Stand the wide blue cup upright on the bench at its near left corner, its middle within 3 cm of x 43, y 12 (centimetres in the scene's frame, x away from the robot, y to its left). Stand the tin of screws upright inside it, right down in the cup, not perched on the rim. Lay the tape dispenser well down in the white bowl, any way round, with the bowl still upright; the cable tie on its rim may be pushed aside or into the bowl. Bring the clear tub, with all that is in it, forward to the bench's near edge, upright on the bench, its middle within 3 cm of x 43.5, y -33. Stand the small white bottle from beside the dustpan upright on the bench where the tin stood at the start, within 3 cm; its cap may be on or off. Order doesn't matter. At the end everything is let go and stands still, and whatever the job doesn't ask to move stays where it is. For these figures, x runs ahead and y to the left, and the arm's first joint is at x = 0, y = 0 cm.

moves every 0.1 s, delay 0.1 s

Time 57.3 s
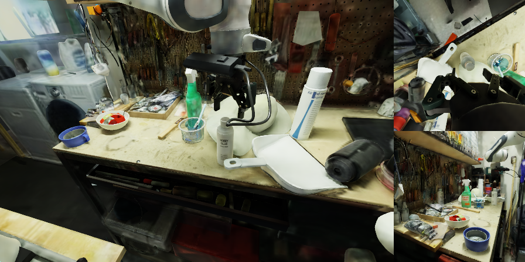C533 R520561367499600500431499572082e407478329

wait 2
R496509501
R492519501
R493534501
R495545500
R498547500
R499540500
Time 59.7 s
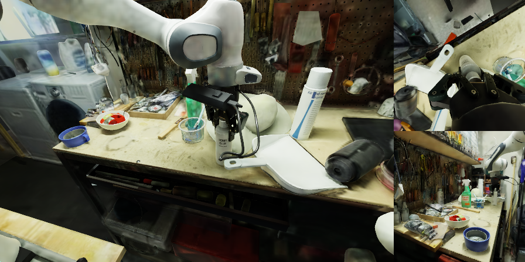C533 R517579367499600500431500573052e408479330

R502499499
R502499499
R502499499
R500489498
R499479496
R493465491
R486455486
R485464486
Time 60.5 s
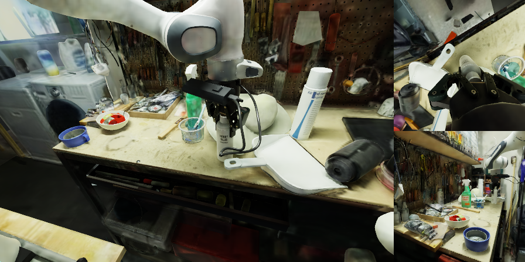C533 R518574367501600502432499573051e406478329

R485478488497499502490
R488492491497499502490
R490501493496499502490
R492504494496499502490
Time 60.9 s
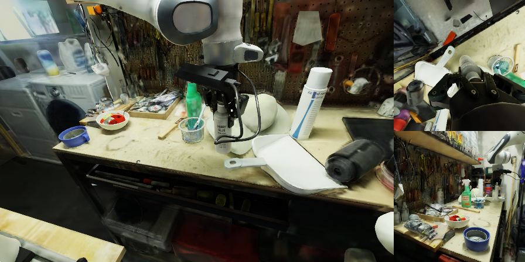C533 R516566365501600503432498573051e403474326

R494503494496499502490
R495501495497500501490
R498499497
R499498498
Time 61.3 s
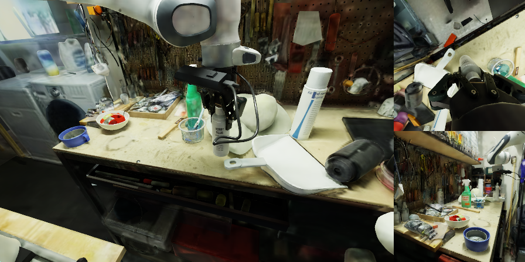C533 R514567364500600501431499572051e403474326

R499498499
hold
hold
hold
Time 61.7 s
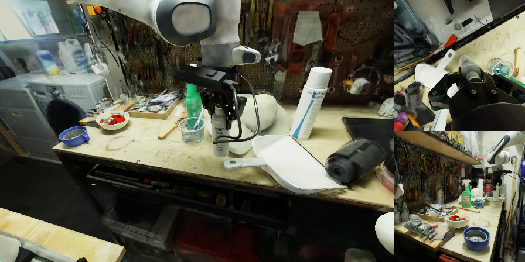C533 R514566363500600500431500572051e403474326

hold
hold
hold
R490501504500499500490
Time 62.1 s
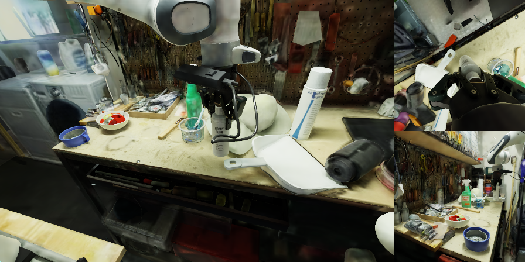C533 R514566363500600500431500573051e402473326

R480502508
R467502512500497500490
R459502516500496500490
R456502517501496499490
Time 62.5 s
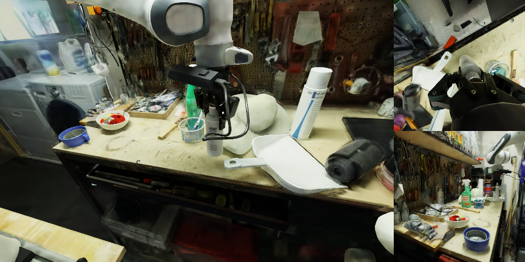C533 R508567365498600498430500572051e400471326

R456502518502496498490
R456503518502496497490
R457503518503497497490
R458503520503497497490
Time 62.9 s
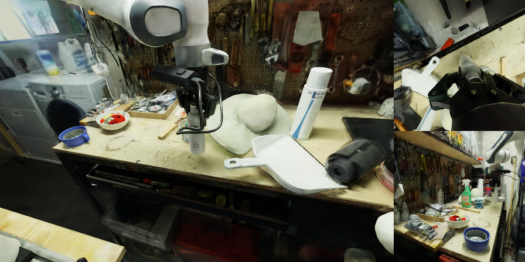C533 R495568370497600497427500569051e392467323

R458502522503497497490
R461502522503497497490
R462501525502496497490
R463501527502496497490
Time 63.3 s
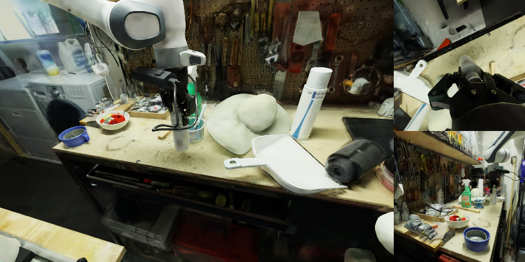C533 R481569377497600498425499566051e386463320

R465501528502497497490
R467502530503497497490
R469502532503497497490
R471502532503497497490
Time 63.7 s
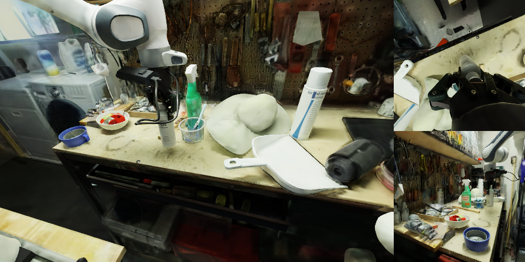C533 R468570385497600497423499563051e381461318

R473501535503497497490
R475501537503497497490
R477501538502497497490
R479502541502497497490
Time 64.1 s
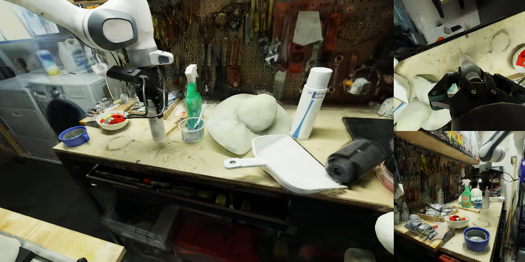C533 R458570394497600498420499560051e379460318

R481503543502497497490
R484504545502497498490
R489508543502498498490
R496512540502499498490
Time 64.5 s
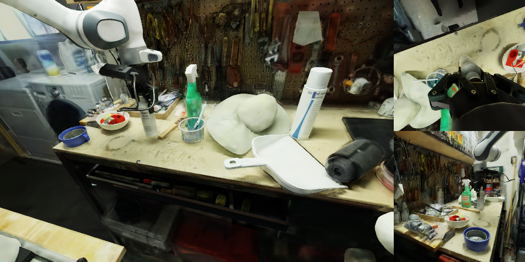C533 R448570404498600498418499557051e377461320

R500515535
R503515532
R505513529502500499490
R505511527
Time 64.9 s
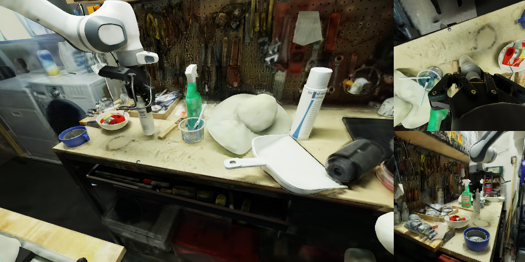C533 R444573410499600498417500556051e377462324

R507508524
R507509521503500499490
R508511519503500499490
R508512517503501499490
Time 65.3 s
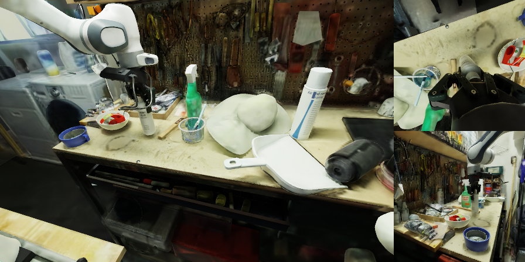C533 R443575413499600497417501555051e378463326

R507514517
R507512516
R507509515
R507507514
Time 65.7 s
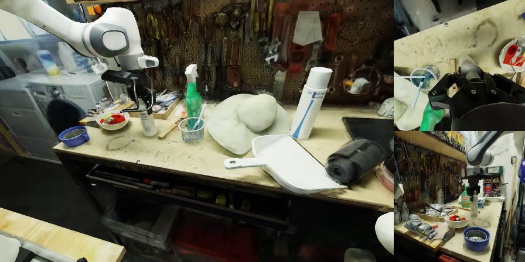C533 R443577414499600497417501555051e378463327

R507505514503501500490
R506504512
R504503509
R503502506
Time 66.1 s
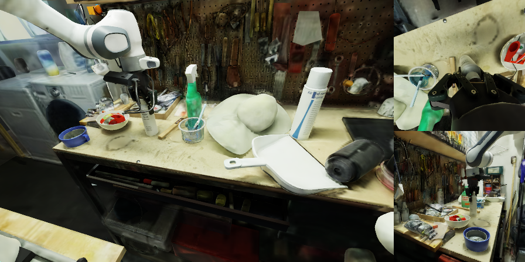C533 R444579416500600499417501556051e379464329

R502500502501500500528
R502499500500499500528
R500499498500499500528
R499499498500499500521
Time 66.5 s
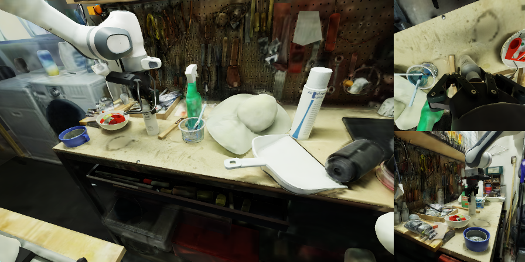C533 R445579418500600500417500556062e380465330

R498501497500499501513
R498501497
R498501497
R498501497
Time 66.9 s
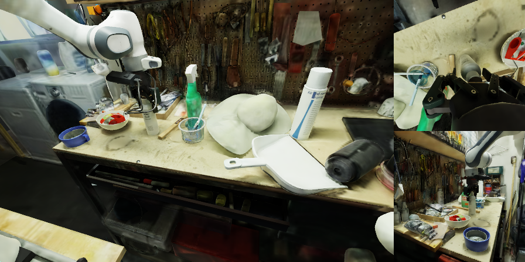C533 R446579418500600500417500556079e380465330

R498501497
R498501497
R498500497
R498500498
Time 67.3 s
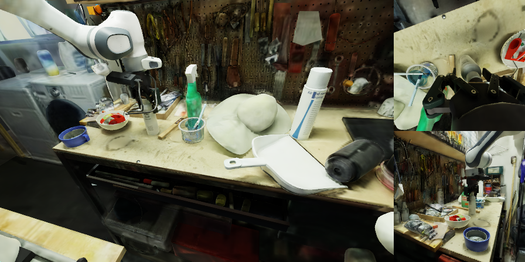C533 R446579418500600500417500556079e380465330

R499499498
R499498499
R499498499
R499498499
R499498499
R499498499
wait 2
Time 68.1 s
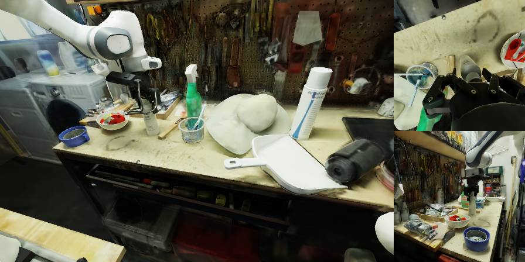C533 R445579418499600500417499556079e380465330

hold
hold
R500480500
R501459500
R503438499
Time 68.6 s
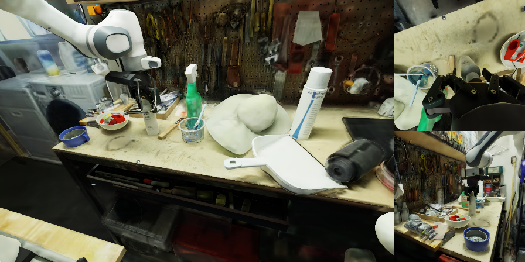C533 R445577417499600500417499556079e379464329

R507426499500500498500
R519440494502500494500
R530460490503500491500
R540489484503500489480
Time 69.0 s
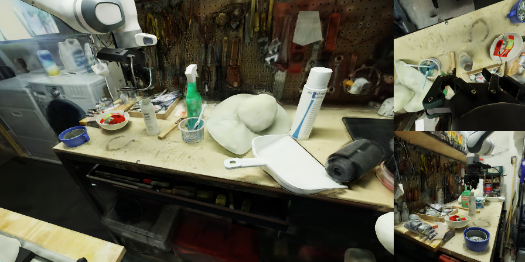C533 R446558417500600504417498556079e377461322

R546510482504500488480
R549522483505499487482
R548528485506499487462
R546530487506498487470
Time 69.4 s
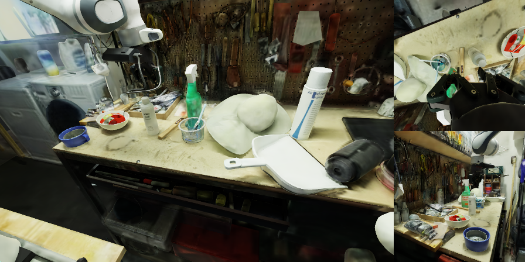C533 R458558412509599509417503556058e377460319

R545530490506498487472
R540536495505498489474
R535539500503499491483
R529538504501499493492
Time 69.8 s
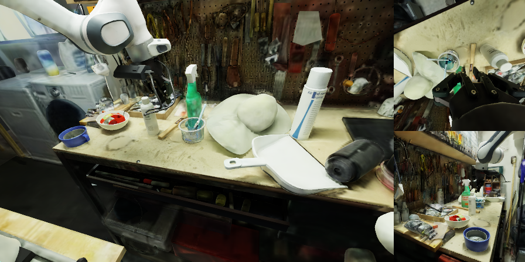C533 R468566408518597516418506556025e379461319

R525534506501499495500
R520524507501499496500
R518520508501499497500
R515517508
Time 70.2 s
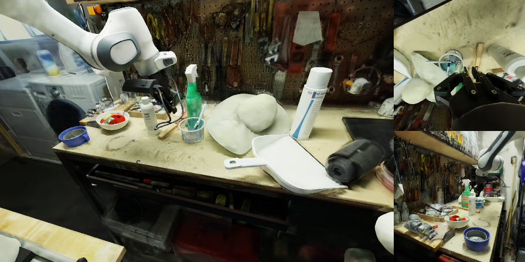C533 R473575408521596516418509556021e382463324

R514516509
R514516509
R514515510
R514515510
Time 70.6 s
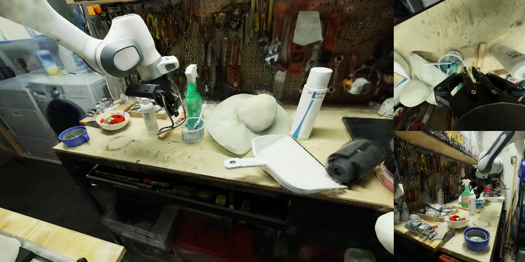C533 R474579408521596516418509556021e383464326

R514514510
R514514511
R513511511
R513508511
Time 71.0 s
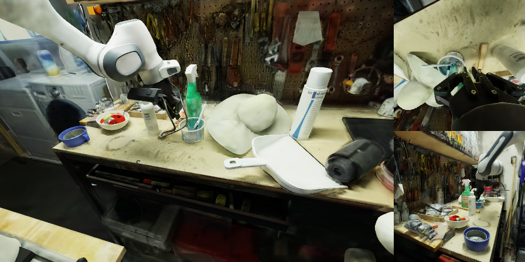C533 R475582408521596516418509556021e384465327

R512506511
R511504511
R511504510
R511504510
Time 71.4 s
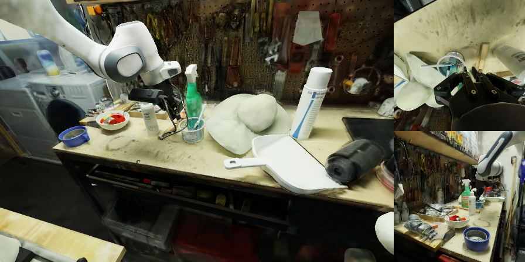C533 R475582408522596516418509556021e385466328

R509505509
R507504506
R504503504
R501500501
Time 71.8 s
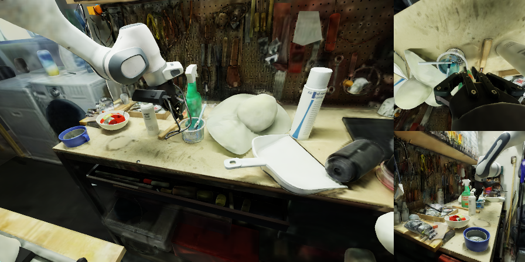C533 R477584410523596517417510556021e386467330

hold
R498497499
R498498498
R498498498
R498498498
R498498498
R498498498
R498498498
R498498498
R498499498
